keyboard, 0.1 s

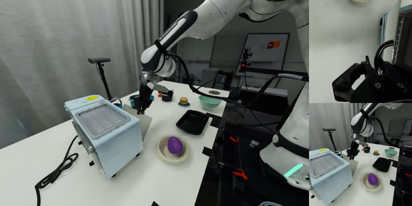R -91 324 509, -27 90 -33, -63 -42 -65, 27. Camera 451, -1 46 89, 100 3 0

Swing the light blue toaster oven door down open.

> d4 f11 w4 k2 j2
